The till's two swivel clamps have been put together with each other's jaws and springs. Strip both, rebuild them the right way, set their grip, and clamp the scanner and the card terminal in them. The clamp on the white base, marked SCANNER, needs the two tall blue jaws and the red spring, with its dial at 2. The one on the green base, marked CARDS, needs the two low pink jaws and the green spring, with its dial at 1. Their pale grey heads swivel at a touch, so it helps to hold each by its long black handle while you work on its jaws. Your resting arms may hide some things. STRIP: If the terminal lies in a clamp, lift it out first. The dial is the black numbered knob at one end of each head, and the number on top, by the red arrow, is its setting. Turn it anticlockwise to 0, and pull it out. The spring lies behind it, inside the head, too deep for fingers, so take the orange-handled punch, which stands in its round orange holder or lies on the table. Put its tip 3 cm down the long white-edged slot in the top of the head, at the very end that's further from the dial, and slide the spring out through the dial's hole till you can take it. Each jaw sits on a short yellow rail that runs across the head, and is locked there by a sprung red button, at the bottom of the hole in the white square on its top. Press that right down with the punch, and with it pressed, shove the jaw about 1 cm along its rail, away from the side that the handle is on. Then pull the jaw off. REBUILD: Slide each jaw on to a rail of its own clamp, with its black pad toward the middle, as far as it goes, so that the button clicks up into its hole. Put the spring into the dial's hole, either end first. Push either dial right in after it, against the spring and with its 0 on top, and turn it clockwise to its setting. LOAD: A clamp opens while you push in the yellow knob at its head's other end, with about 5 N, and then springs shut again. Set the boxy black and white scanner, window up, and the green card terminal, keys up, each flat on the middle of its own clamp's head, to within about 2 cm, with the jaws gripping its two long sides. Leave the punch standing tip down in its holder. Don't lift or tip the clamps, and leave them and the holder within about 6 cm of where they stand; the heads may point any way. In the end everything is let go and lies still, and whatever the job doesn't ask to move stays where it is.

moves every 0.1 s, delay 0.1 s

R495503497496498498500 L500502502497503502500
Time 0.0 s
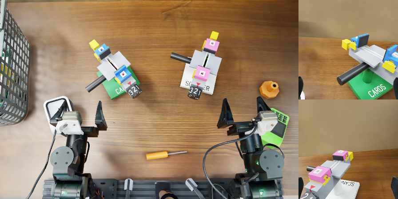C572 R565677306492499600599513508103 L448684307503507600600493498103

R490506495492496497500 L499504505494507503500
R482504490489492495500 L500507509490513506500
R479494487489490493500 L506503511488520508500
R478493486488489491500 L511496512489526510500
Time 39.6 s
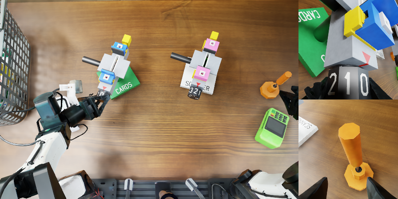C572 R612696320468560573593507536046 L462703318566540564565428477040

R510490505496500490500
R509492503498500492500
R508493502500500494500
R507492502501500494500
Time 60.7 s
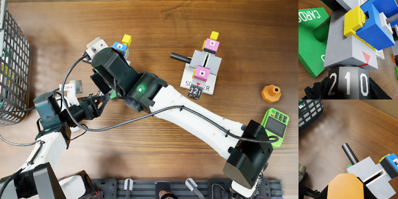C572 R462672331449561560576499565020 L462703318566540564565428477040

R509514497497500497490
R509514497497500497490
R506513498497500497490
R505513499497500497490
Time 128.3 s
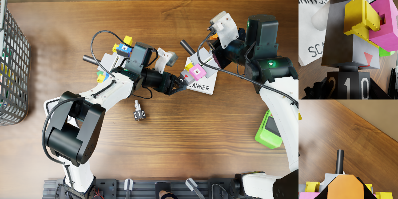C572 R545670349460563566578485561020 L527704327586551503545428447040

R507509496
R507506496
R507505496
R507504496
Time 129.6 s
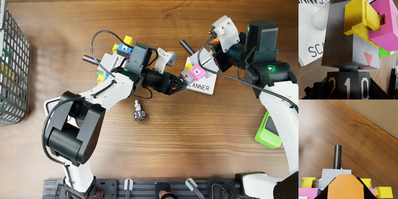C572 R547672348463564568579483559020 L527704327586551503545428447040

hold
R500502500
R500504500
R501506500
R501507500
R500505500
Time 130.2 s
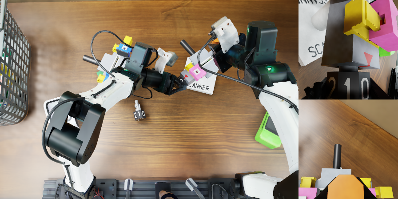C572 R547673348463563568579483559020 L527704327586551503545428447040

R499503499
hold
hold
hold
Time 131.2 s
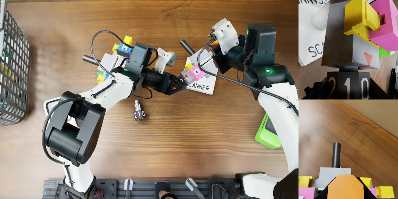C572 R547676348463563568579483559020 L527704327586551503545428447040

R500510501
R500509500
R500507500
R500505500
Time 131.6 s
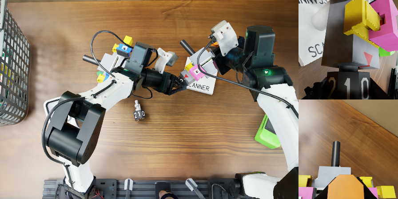C572 R548677348463563569579482558020 L527704327586551503545428447040

R499504501
R499504501
R499504501
R499504501
R499503501
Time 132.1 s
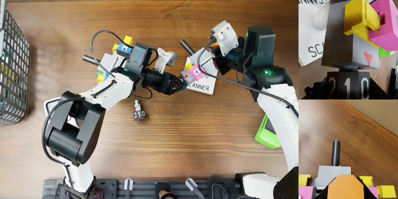C572 R548678348463563568579483559020 L527704327586551503545428447040

R499503501
hold
hold
hold
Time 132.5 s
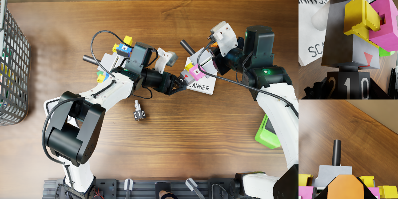C572 R547679348463564567579484559020 L527704327586551503545428447040

hold
R502499503
R505500505
R506502506
R505502507
R504502505
R502504504
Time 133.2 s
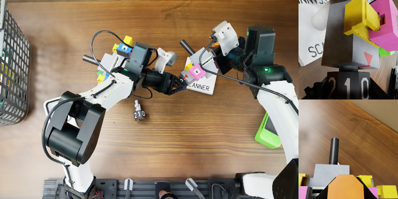C572 R549680350463564567579484559020 L527704327586551503545428447040

R501504502
R501507501
R501509501
R501508501
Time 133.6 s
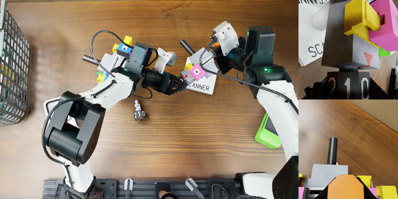C572 R549682350462564567579484559020 L527704327586551503545428447040

R501506501
R500503501
R500502501
R500502500
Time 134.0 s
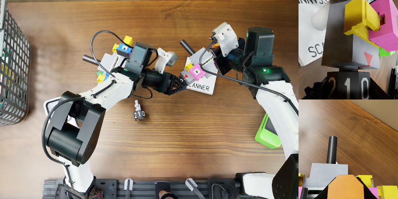C572 R550683350463564567579484559020 L527704327586551503545428447040

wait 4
R496500497498499502490 L497500497
R492500494496499504490 L493500495
R488500492495499507490 L490500492
R486500489493499509490 L488500490
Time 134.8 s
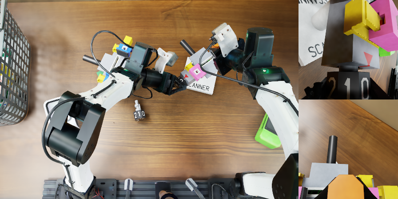C572 R549683350462564567579485559020 L527704326586551503545428447040

R488500490494500508490 L489500491
R486499490494500508490 L490500491
R484499488493499508490 L490500490
R482499487493498509490 L489500490
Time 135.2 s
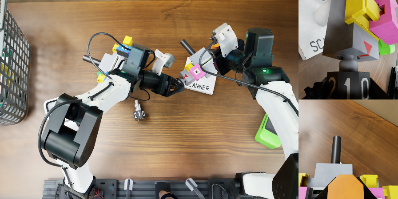C572 R548684349460564565581490559020 L525704325586552503545428448040

R484498488494498508490 L489500489
R486497490496498507490 L490500489
R488497491496498505490 L490500488
R488497491497498505490 L493499490
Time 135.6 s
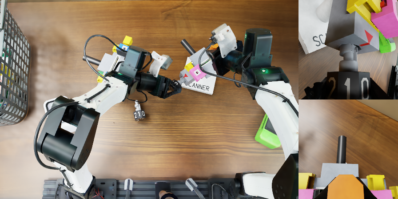C572 R547684348458564564581494559020 L522704324585552504546428448040

R489497491497498504490 L495498492
R489497491497498504490 L496497493
R490497492498498504490 L496497493
R492497494499498503490 L496497493
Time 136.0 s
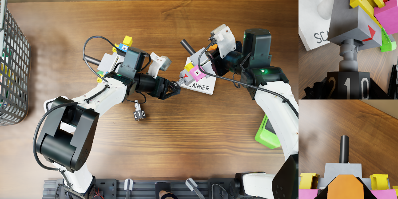C572 R545684347457565563581497559020 L522705323585552504546428448040

R495497496 L496497493
R496497497 L498496495
R498497498 L500496496
R499498499 L501497497
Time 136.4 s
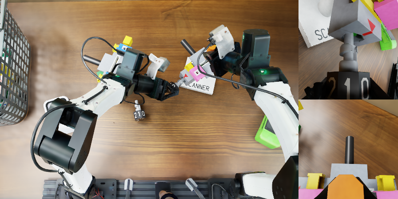C572 R544683346455565562580499560020 L521704322585553504546428448040

L501497498
L501497499
L501497499
L501498500
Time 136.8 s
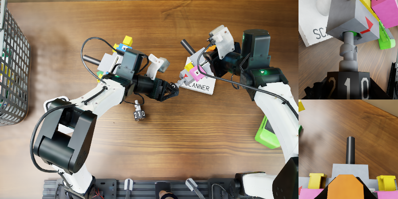C572 R544683346455564562580499560020 L521704322586552503545428448040

L501498500
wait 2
R497501498500501500490 L498499498
R493502496499502500490 L495499495
R491501494 L491499492
R491499494 L489500491
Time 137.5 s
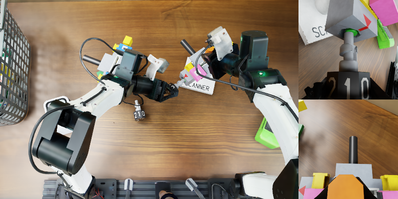C572 R542683344454565561580499560020 L519704320586552503545428448040

R491498494 L487500490
R491498495 L486501489
R495499497 L486501488
L486501488
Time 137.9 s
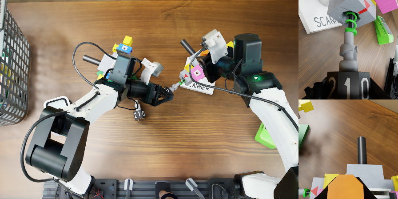C572 R538683342455565561580499560020 L514703316586551503545428448040

L490501491
L495503495
L498505497
R501496502 L498506497
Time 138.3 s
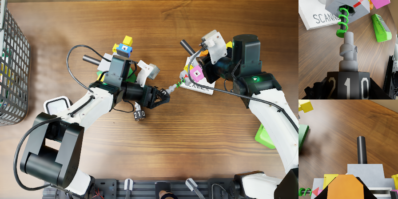C572 R538683342455565561581500559020 L513702315586550504544428446040

R501492502 L498507497
R502489502 L498507497
R502486502 L498506498
R501484503 L498504499
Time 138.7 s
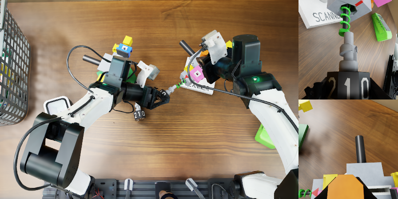C572 R539683341456566561581500559020 L513703315586551503544428446040

R500481504 L499504499
R500478505503500501490 L499503500
R499477505503499502490 L500503500
R499479505504499502490 L500502500
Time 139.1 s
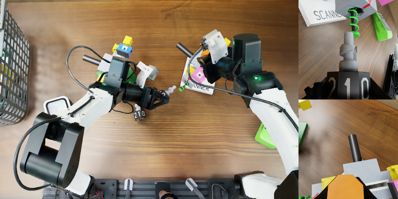C572 R539682341457567560581500558020 L512703315586551503544428447040

R499481505504499502490 L500502500
R499483505503499502490 L500502500
R499484505503499502490
R499484505503499502490 L500502500
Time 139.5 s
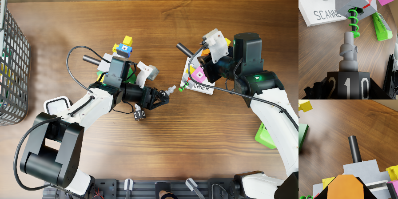C572 R539680341456566561581500558020 L512703315586551503544428447040

R500487505503500501490
R500490504
R501493503
R502496502
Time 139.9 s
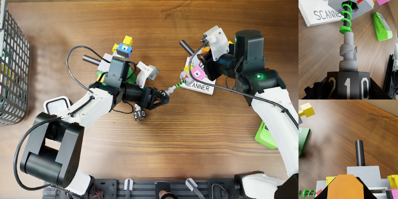C572 R538678342455565562581500559020 L512703315586551503544428447040

R502498502
R502499501
R502500501
R502500501
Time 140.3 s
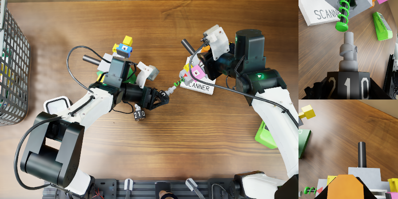C572 R538677342455564562581500559020 L512703314586551503545428447040

R502501501
R502501501
R502501501
R502501501
R502501501
R502501501
R502496501 L496494496501499502490
R502492501 L492488492502498503490
R502484501 L492490487506493509490
R502478501 L495490486513489513490
R504469502 L504499485515486516490
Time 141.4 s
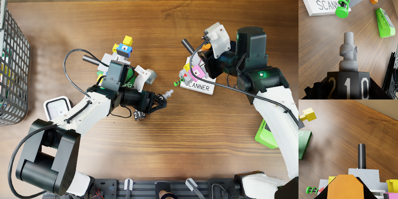C572 R538673342455564562581500559020 L510703310582557508551433447040

R505463503 L513508483513484518490
R505472504 L509509492508485515490
R517487498500504499490 L511510496508483514490
R531504489498508498490 L518508499511482514490
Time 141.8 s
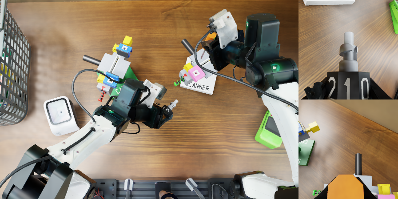C572 R539661342455562564581500558020 L515707303571567521565447445040

R533507487498509498490 L519506497510484512490
R534515482497510498490 L518506501510482512490
R536526481495511498490 L518508505510481512490
R541534480493514498490 L523509505510482512490
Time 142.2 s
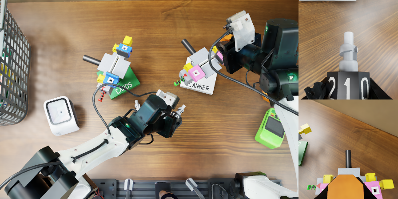C572 R550658338461560570587498550020 L523713296559574531576461447040

R532529485494511498490 L521498512511484507490
R532527485495511498490 L525490517513484506490
R536528484496512498490 L530490517513484506490
R541531481495514499490 L535493513514485508490
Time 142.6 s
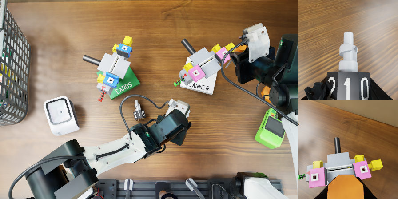C572 R561662333470561573592499539020 L531717296547578541584474453040

R531527485496511499490 L526492512512487505490
R531526485496511499490 L523490515512486505490
R534528483495511499490 L524489517513485506490
R539530480495513499490 L531489516514486507490
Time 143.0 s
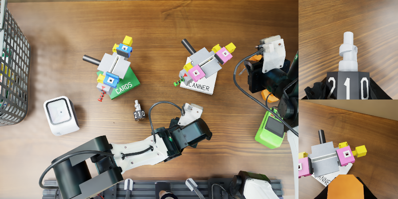C572 R572666328480561577597499526020 L538720297534580550590487459040

R529527484495509499490 L525488514513488504490
R528527484495508499490 L519488515512489503490
R531528483495509500490 L515490515512489503490
R536531480495511500490 L517493514512490503490
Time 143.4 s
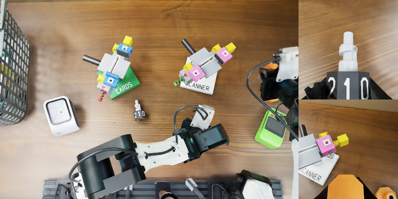C572 R583669323490562578599500513020 L544722299523579557594498465040

R526527484496507499490 L515492511510492501490
R526527483496507499490 L511493509509494500490
R529528482496508500490 L508495508508495498490
R535530479495510500490 L508499506507496498490
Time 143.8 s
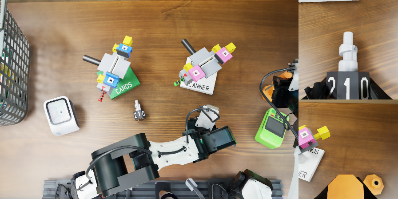C572 R594672317500561579600499500020 L545725300518577561595502469040

R526527484495507500490 L508498505506497498490
R522527487496505500490 L506498503505498499490
R519526489496505501490 L505498502504498499490
R519528489495505501490 L504498501503498500490
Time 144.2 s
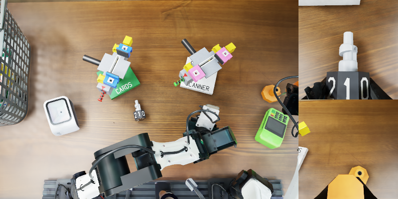C572 R604675313510561579599498489020 L546725301519575563596501470040

R516527490495504502490 L504498501503498500490
R513527492495503502490 L504497501503499500490
R507528497494501503490 L504497501
R503528501494500503490 L503498500
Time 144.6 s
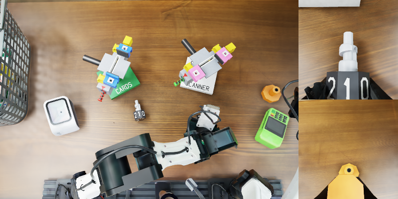C572 R608677312513560579599498485020 L547725301518574565596502471040

R501528502494500503490 L503498500
R501528502495500502490 L502498500
R500528503494500502490 L502498500
R499529502494500503490 L501498500
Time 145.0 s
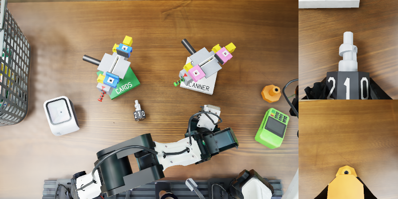C572 R610678314514559579599497485020 L547725302517574565596502472040

R499528500493501503490 L501498500
R499526497493501503490 L501498500
R499525497493501503490 L501498500
R499524496494501503490 L501498500
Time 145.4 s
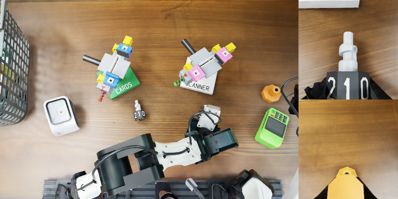C572 R610679315513560579599498486020 L547725301518574565596502472040

R499523496494501503490 L501498500
R499523496494501503490 L501498500
R499519497495501502490 L500498501
R499512498497501501490 L500498501
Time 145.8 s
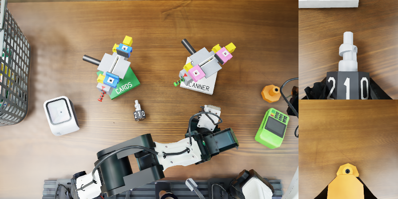C572 R609684314512563577599499485020 L547725301518574565596502471040

R500505499
L501498501
hold
hold
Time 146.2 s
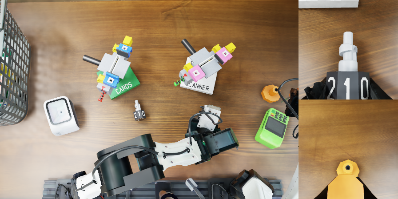C572 R609685314512564576599499485020 L547725301518574565596502471040

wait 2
R500501509 L500499500500500499536
R501502518 L500499500500500499536
R502504525 L499499500500500500523
R505500527
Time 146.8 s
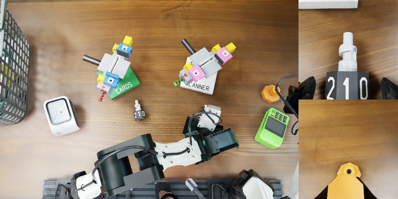C572 R609688318511565575599500486020 L547725301518574565596502471075

R507496528 L499490497
R508490529502502498490 L498481494
R508491522503502498490 L497466491500499497500
R507494514503502498490 L501452490501498493500
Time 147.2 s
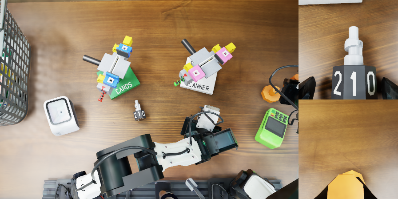C572 R609691326510566574599501486020 L545724300514575564595506471075

R506493508503502498490 L498445494499494488500
R504493505 L493447499497491484500
R502494503 L492460501496491485500
R502495502 L489466508494491485500
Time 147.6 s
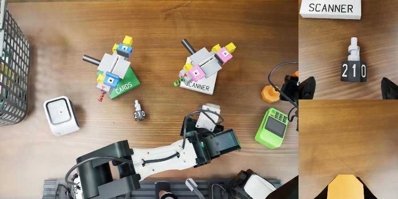C572 R611691327512565575599500484020 L544707298521574564597494476075

R502494503 L482471517493490486500
R502495503 L480473520493490487500
R502494503 L480474523493491487500
R502494503 L481477525492492487500
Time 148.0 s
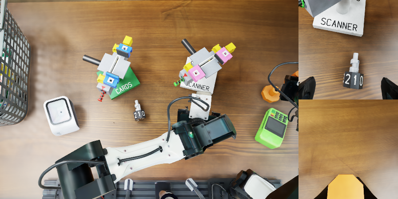C572 R611691327512565575599500484020 L539697304524574562597480486075

R501494503 L481478528492492487500
R501494503 L483478531492492487500
R501495502 L487477534493493486500
R501497501 L489477536494493485500
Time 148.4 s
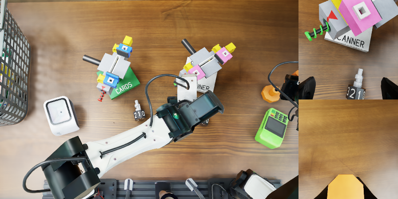C572 R611690328512564576599500484020 L533692316526576559595469499075

L489481537494494485488
L491484537494494485488
L493487539493494485493
L497494541493494486500
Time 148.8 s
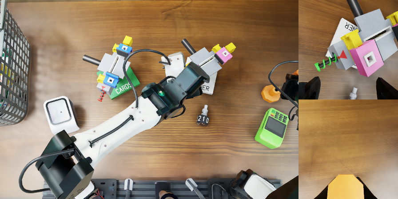C572 R611689328512564576599499484020 L528685329531575559589456509063

L498504541492494486500
L498511541491494487500
L500514540491494486500
L502515541491493485500
